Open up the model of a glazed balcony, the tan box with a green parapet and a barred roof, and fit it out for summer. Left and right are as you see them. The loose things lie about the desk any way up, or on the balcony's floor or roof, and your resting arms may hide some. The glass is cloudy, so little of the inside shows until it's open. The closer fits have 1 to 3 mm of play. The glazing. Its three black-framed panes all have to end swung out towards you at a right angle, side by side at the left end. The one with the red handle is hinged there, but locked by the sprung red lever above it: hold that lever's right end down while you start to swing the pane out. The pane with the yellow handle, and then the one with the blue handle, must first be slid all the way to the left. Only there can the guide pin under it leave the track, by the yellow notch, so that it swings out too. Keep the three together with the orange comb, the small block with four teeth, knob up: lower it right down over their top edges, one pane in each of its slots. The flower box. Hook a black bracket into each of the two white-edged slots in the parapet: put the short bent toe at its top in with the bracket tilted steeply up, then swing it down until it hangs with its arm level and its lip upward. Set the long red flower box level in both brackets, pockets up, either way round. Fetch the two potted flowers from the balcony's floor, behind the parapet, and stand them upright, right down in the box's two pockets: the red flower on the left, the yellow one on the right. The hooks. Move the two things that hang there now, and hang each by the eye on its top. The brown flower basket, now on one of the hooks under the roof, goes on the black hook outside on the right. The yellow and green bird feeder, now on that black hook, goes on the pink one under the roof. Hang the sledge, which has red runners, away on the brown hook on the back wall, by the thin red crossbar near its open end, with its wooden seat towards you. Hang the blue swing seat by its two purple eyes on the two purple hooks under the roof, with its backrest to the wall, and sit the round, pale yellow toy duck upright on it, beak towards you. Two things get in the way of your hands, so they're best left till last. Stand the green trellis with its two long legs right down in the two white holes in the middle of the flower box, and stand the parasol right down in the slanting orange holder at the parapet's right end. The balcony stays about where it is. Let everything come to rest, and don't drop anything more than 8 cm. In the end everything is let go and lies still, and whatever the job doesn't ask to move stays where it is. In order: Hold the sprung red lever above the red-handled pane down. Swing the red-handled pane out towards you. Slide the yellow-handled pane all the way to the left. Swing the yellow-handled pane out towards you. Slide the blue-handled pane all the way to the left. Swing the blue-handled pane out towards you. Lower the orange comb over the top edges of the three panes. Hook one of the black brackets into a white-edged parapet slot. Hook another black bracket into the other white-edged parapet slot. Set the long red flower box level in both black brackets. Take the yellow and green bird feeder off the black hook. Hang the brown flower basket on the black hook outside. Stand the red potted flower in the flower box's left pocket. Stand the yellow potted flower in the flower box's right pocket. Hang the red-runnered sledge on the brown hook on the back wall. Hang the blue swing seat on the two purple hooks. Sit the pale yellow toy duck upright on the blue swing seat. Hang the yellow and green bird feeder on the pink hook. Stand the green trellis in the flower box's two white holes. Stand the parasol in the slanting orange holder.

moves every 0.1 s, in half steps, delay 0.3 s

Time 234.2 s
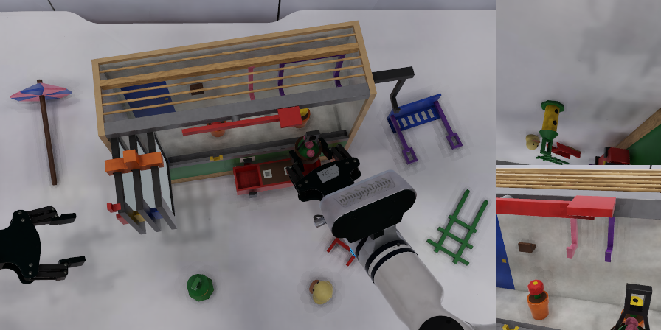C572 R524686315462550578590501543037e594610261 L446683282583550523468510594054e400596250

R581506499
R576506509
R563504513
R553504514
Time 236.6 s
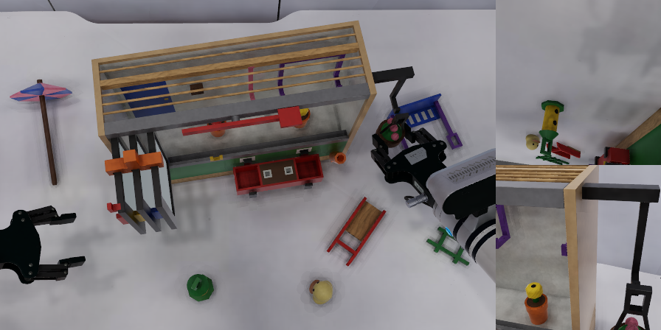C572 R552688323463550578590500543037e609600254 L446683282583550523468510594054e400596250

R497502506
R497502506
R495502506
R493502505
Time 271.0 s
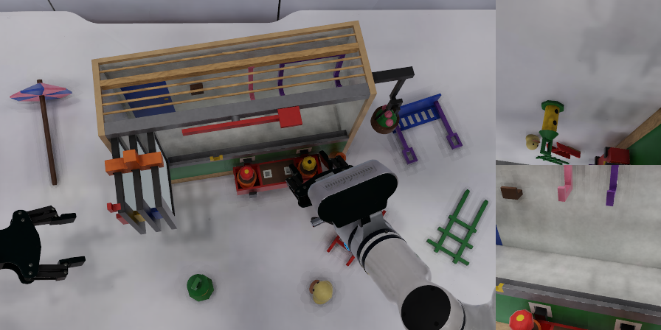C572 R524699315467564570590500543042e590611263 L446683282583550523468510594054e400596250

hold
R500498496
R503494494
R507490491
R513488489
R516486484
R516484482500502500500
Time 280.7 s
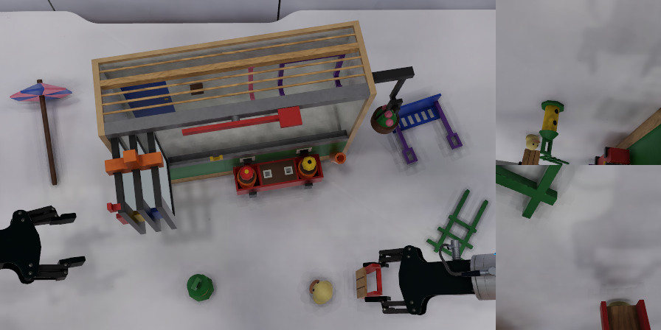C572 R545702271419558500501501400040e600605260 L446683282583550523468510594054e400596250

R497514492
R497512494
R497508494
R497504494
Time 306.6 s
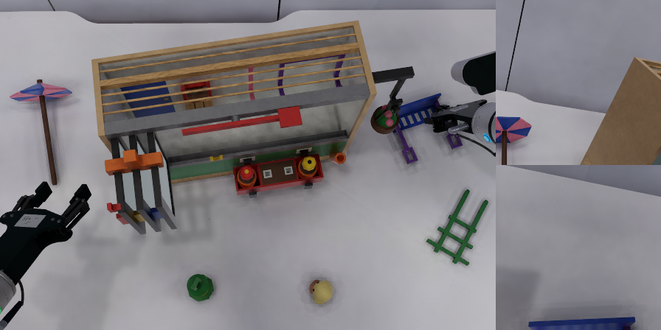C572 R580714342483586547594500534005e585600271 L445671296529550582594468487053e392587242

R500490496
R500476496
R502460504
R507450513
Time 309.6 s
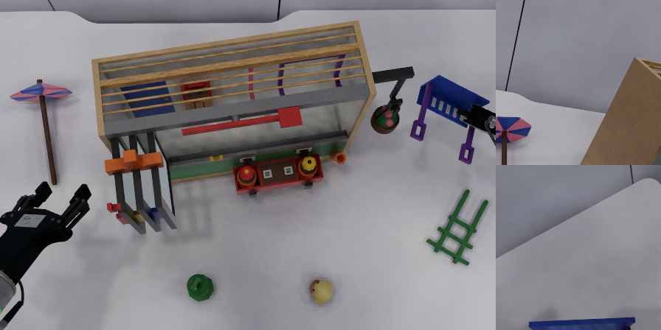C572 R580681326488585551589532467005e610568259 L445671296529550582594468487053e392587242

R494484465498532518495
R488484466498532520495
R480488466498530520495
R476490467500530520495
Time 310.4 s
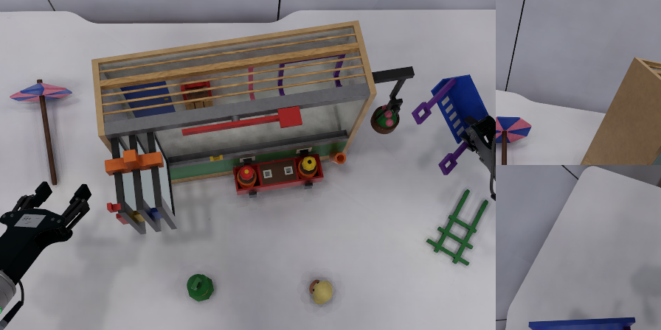C572 R573672315488582557550554433005e620573246 L445671296529550582594468487053e392587242

R443506467499526528495
R439506467499524530495
R437510471499524530495
R437510473499524530495
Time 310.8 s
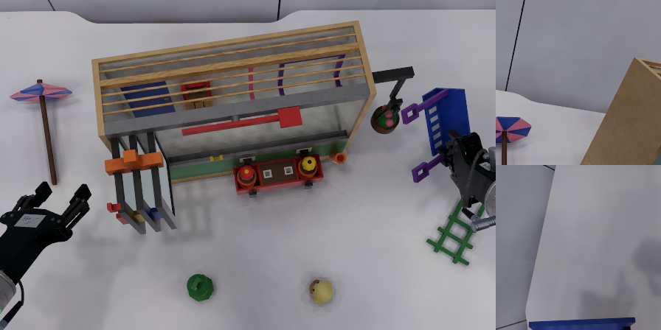C572 R564671309485579560524562425005e621583243 L445671296529550582594468487053e392587242

R432512476498524532495
R432512478498524532495e470598458
R434512480498524534495e463596452
R432516478498524536495
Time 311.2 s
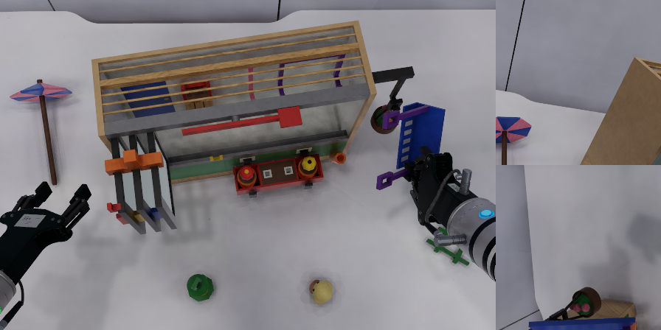C572 R552672304480575563497564423005e619599239 L445671296529550582594468487053e392587242

R437516487498524534495
R439516491498524534495
R440516495498522534495
R442518497496524532495
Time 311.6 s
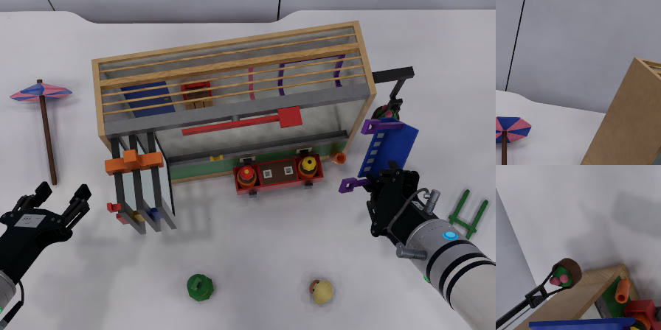C572 R540675301474570567470560426005e612616230 L445671296529550582594468487053e392587242

R447516504496524532495
R449516508496524534495
R458518517496524532495
R463516524496526532495
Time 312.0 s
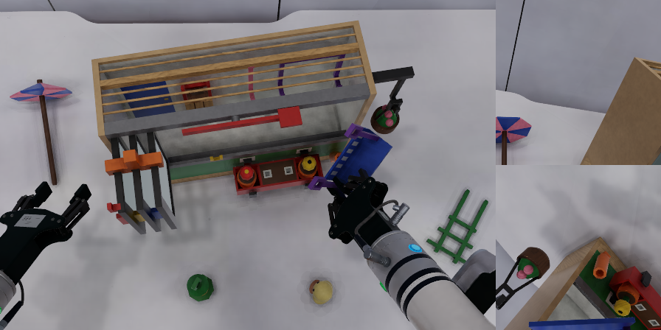C572 R529678301471565570446549432005e602628221 L445671296529550582594468487053e392587242

R466514530497526530495
R468516533497526530495
R472514537497528528495
R475512539497530528495
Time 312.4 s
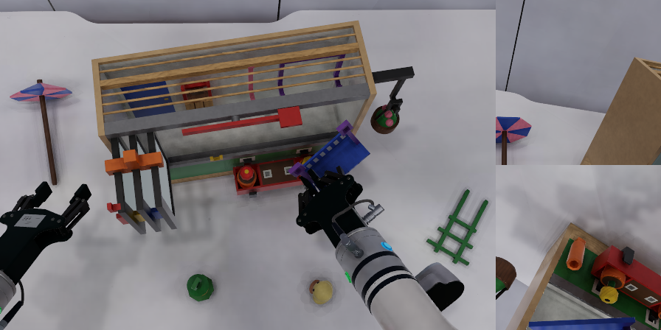C572 R521682305470560574425533443005e591635214 L445671296529550582594468487053e392587242

R475508543499530526495
R477510544501530524495e433512507
R481504526500518516495e472506519
R487500525503510508495
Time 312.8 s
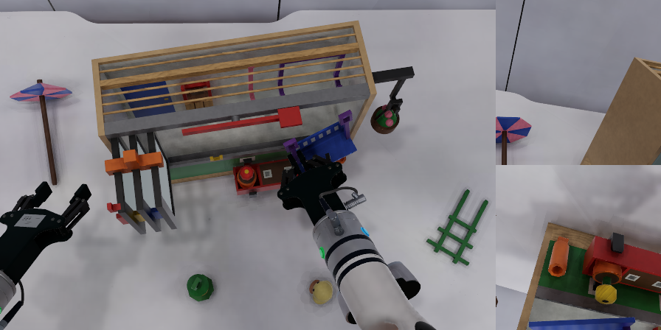C572 R518685313475556579410516459005e578639211 L445671296529550582594468487053e392587242

R495504530503514508495
R491506529503514508495e495500544
R489498523504508504495
R498498520502504500495
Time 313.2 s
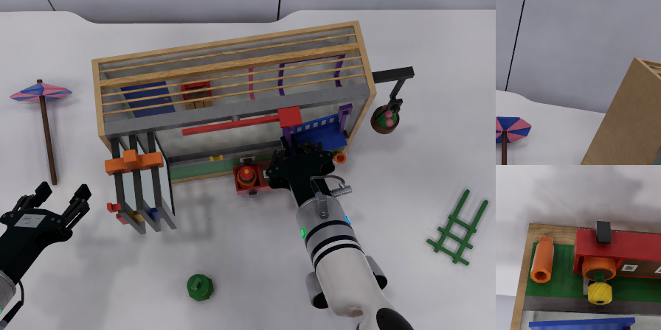C572 R515687320480553582404505473005e570641213 L445671296529550582594468487053e392587242

R500500516500504502495
R496500516502504502495e508496533
R496500516e510496537
R502498518502502498495
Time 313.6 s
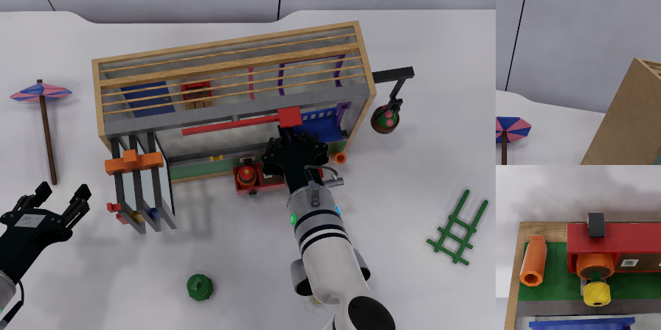C572 R514687324483551584402502479005e569641219 L445671296529550582594468487053e392587242

R502500516
R499502508e506496521
R496498502e506496517
R504498502
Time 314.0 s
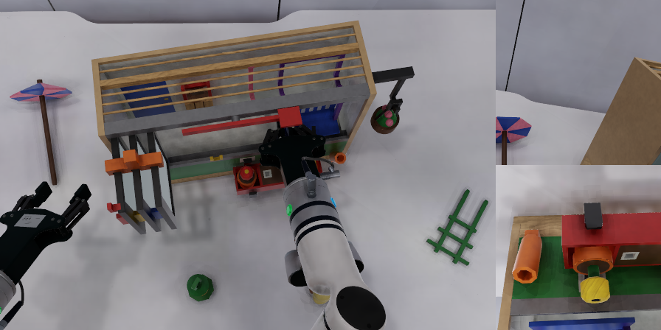C572 R514687327485551585402500482006e570640225 L445671296529550582594468487053e392587242

R504500502
hold
hold
hold
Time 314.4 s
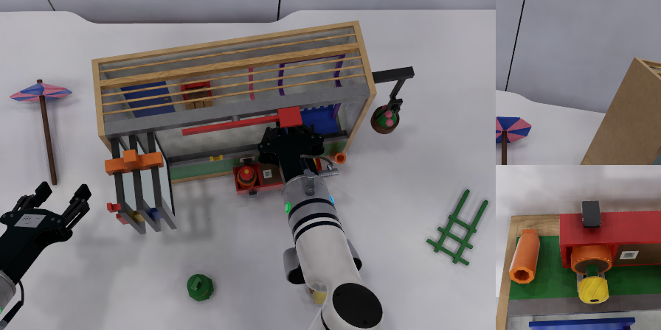C572 R513687327484551585402500482006e570639227 L445671296529550582594468487053e392587242

hold
Re514494522
Re527486549
R506498505e531478564
R508498505e526472569
R504498502e522466575
R508498503e517460580
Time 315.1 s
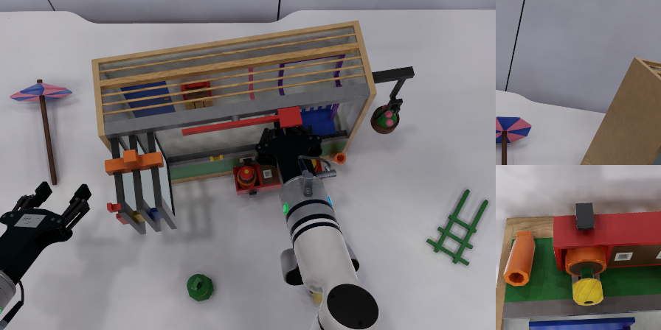C572 R513687327484551585402499482006e573638232 L445671296529550582594468487053e392587242

R511496505e510454586
R511496507e502448587
R511496507e495450578
R513496508
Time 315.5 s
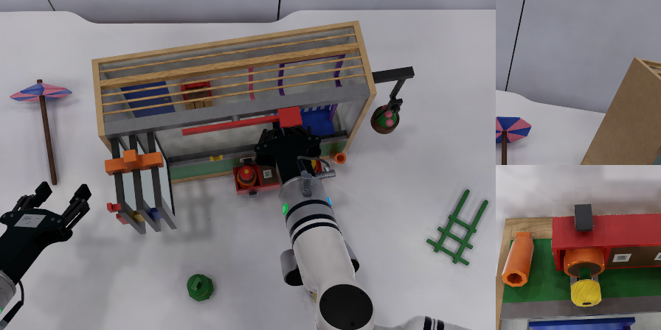C572 R512688327483551584402499481006e576633243 L445671296529550582594468487053e392587242

R515498508
R512502501
R508502501
R504500500
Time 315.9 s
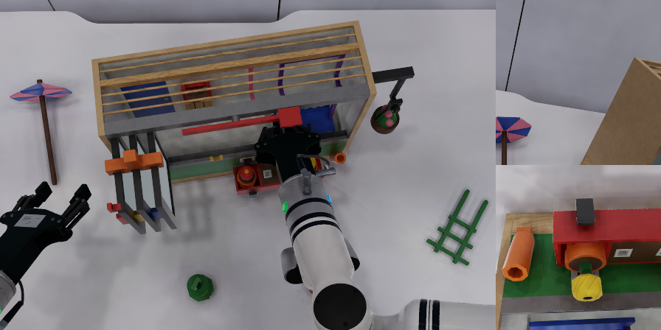C572 R512687327484551585402500481006e576628252 L445671296529550582594468487053e392587242

hold
hold
hold
hold
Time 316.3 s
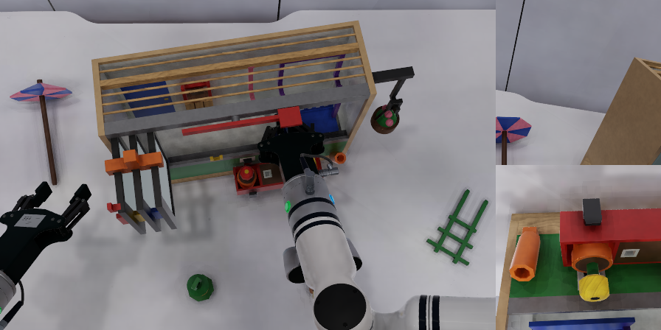C572 R513687328484551585402500482006e576626254 L445671296529550582594468487053e392587242

hold
R500500504
R499500508
R499500510
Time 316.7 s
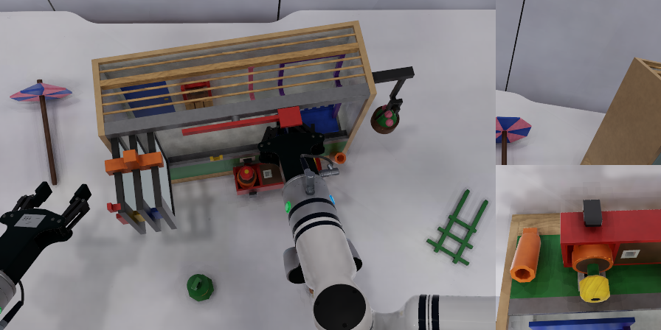C572 R513687328484551585402500482006e576626254 L445671296529550582594468487053e392587242

R499500508
R497500508
R497500508
R497500506
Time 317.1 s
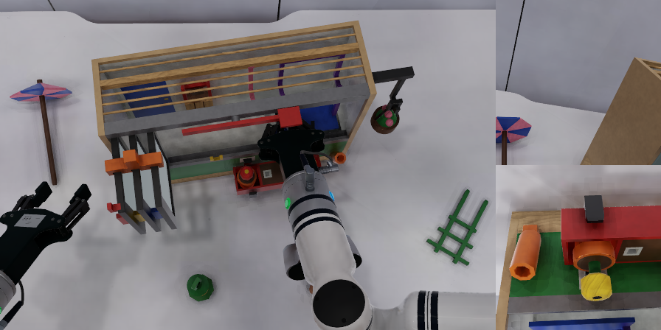C572 R513687329485551585402500482006e576626255 L445671296529550582594468487053e392587242

R497500506
R497500508
R497500508e490492513
R497502510e488490515
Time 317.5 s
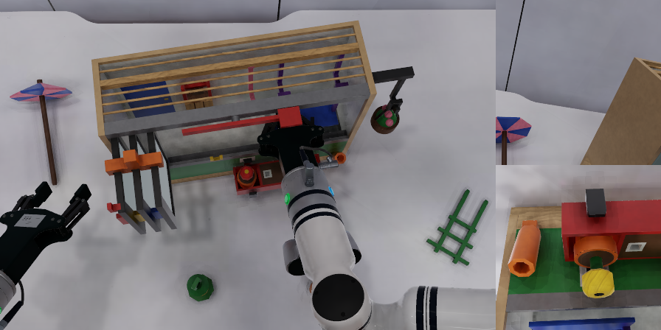C572 R513687330485551585402500482006e575625256 L445671296529550582594468487053e392587242

R498500516
R497500510
R498504504
R498510500
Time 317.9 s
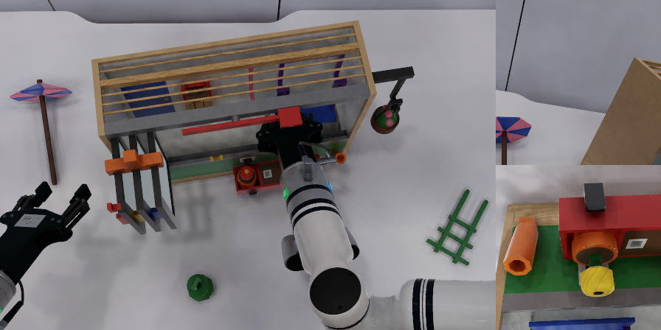C572 R513687332485551585402500482006e574624257 L445671296529550582594468487053e392587242

R498512500
R498510498
R498510498
R498510498
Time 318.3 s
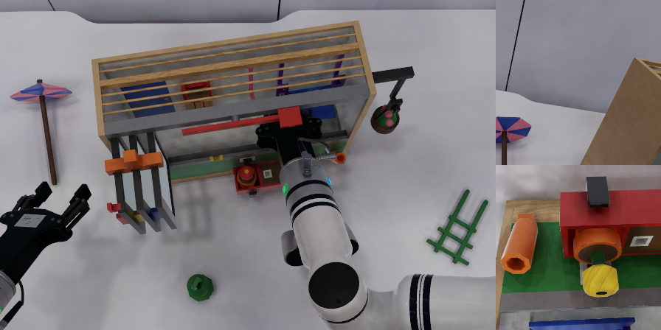C572 R513688333484550585402500482006e573624258 L445671296529550582594468487053e392587242

R498508496
R498504496
R498504496e493498505
R498504496e493496505
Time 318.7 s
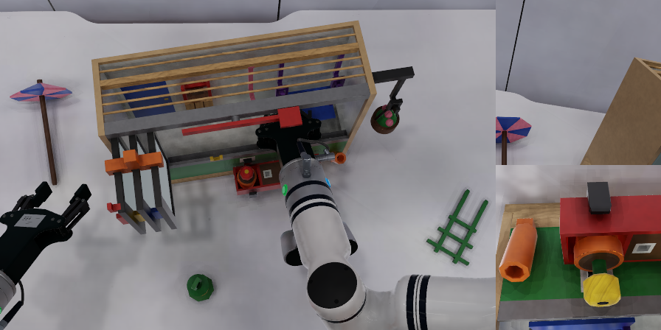C572 R513689334485550585402500482006e573624257 L445671296529550582594468487053e392587242

R500500500
hold
hold
hold
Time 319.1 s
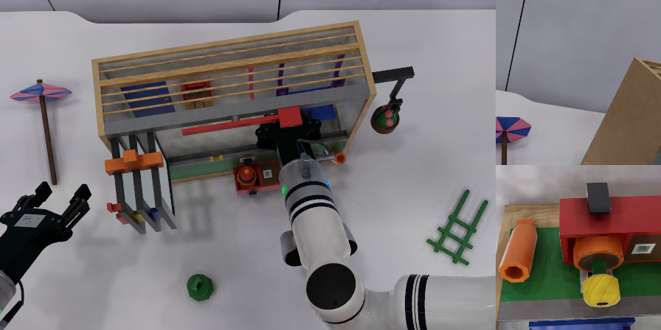C572 R513689333485550585402500482006e573624258 L445671296529550582594468487053e392587242

hold
R500500500502500500522
R500500500502500500522
R500500500500500500518
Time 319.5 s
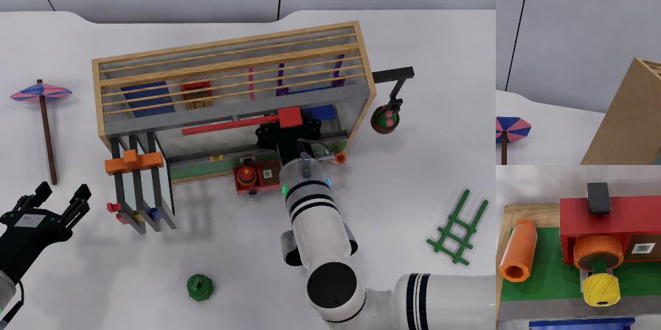C572 R513689333484551585402500482006e573624258 L445671296529550582594468487053e392587242

hold
hold
hold
hold
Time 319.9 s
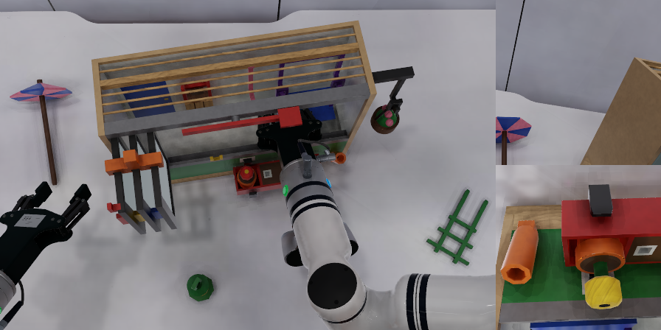C572 R513690333485551585402500482026e573623258 L445671296529550582594468487053e392587242

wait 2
R500496496
R501494492
R504492484
R508490481
R509488475498500496500
R512488469495500491500
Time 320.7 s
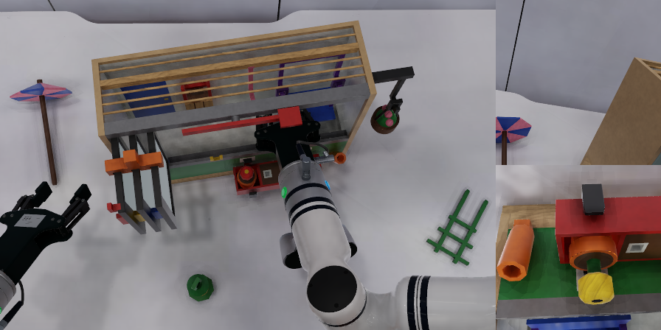C572 R512689332484550585402500482026e573623258 L445671296529550582594468487053e392587242

R510496461486498484500
R511500459480496480500
R509498457476494477506
R509502453475492475506
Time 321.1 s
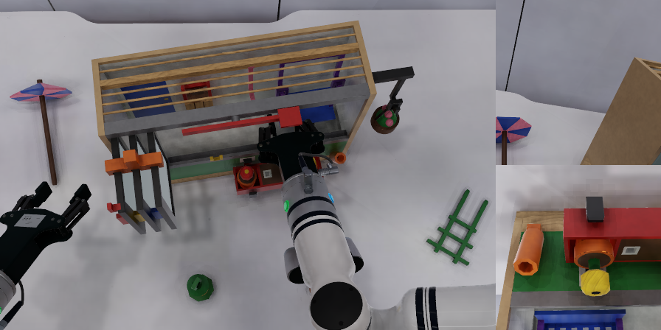C572 R514687326486554583402504481026e575623258 L445671296529550582594468487053e392587242

R507504455475490475508
R507508455475490475505e479468530
R507510457474490477507
R505510456472488477505
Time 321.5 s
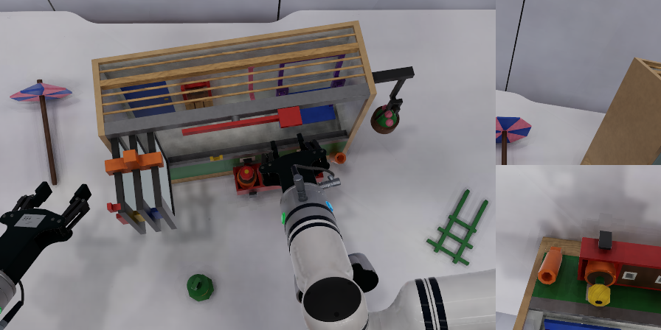C572 R516687317493569572405517474032e573619263 L445671296529550582594468487053e392587242

R507510457472488479506
R507512458472486479500
R509514459472486479506
R509514459472486481505
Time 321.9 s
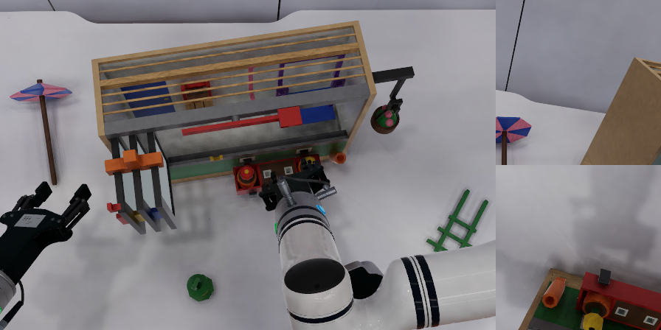C572 R517690307500582557411526462039e569613268 L445671296529550582594468487053e392587242

R507514457472486483507
R505514454470486484505
R503516454470484484507
R503516454469484486505
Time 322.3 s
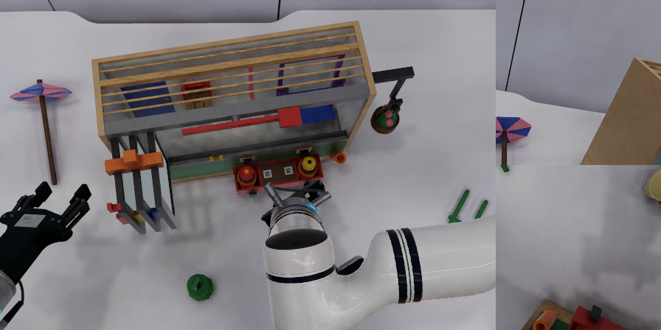C572 R518693298507592539420529447046e565609270 L445671296529550582594468487053e392587242

R501516452469484488500
R503516454469486490500
R503518452467486490500
R503520452467484492500
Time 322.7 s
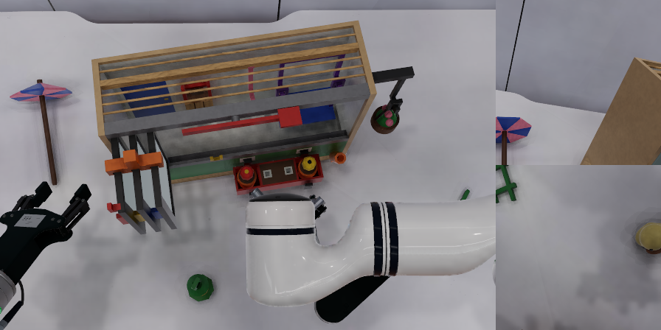C572 R520696289514597520430524432053e561607271 L445671296529550582594468487053e392587242

R503520454470486495500
R504520462476490495500e480496498
R503516470482492496500e482496500
R500508482490496499500
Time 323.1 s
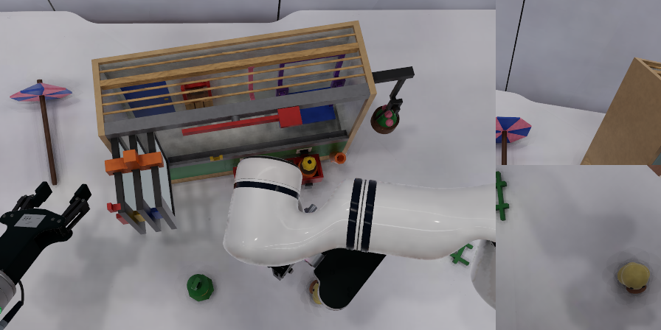C572 R521699280519598500440511421053e556607271 L445671296529550582594468487053e392587242

R504510486494498499500
R505512489
R505512489496498500500
R505512489494498499500
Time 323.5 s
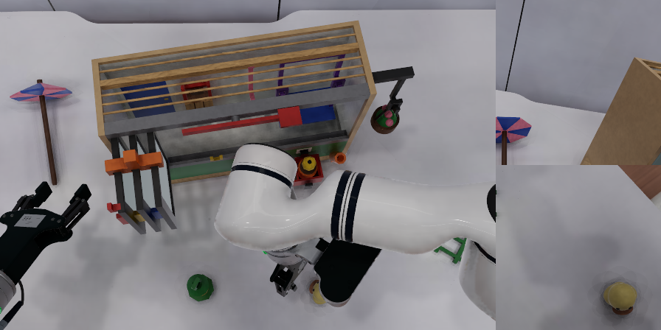C572 R522702276522597490444504417053e554607271 L445671296529550582594468487053e392587242

R505512489
R506512487496498500500
R503510490e500494504
R501506494e500492504
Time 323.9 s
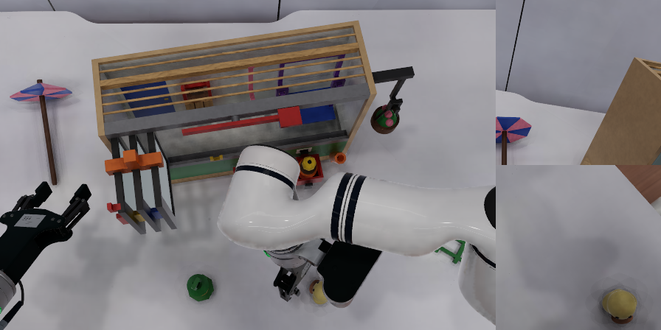C572 R523704274522597488445502416053e554608270 L445671296529550582594468487053e392587242

R498498504
hold
hold
hold
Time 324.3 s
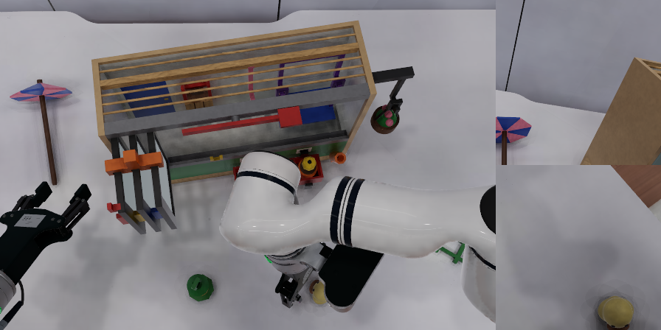C572 R524706272522596486446501416053e554608270 L445671296529550582594468487053e392587242

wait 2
R504504496
R509508493
R522520486500496500500
R530528483500494500500
R526530485
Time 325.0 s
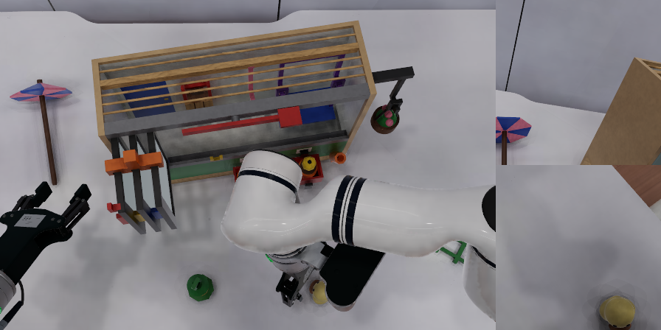C572 R524706272522597487446501416053e554608270 L445671296529550582594468487053e392587242

R517528488
R509526491
R505524491
R503520492
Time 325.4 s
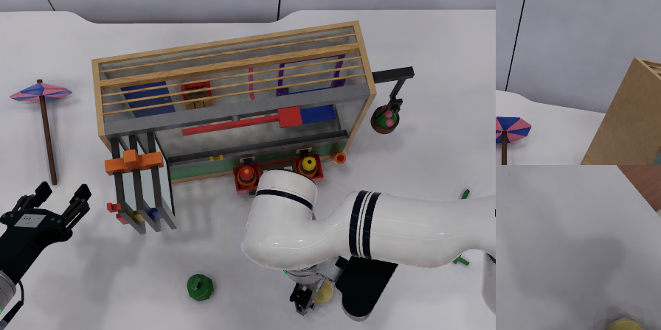C572 R529711270523596487448501414053e558610269 L445671296529550582594468487053e392587242

R503518494
R500512496e496496502
R499506494e496494504
R494498499500500502472
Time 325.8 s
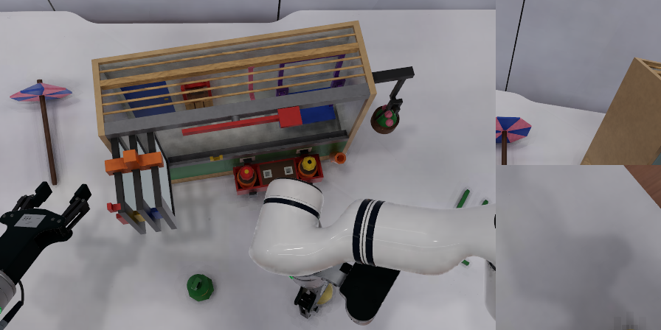C572 R531715269523597487448501414053e559612268 L445671296529550582594468487053e392587242

R500500500500498500472
R500500500500498500481
R500500500500500500495
R498500498498500500495
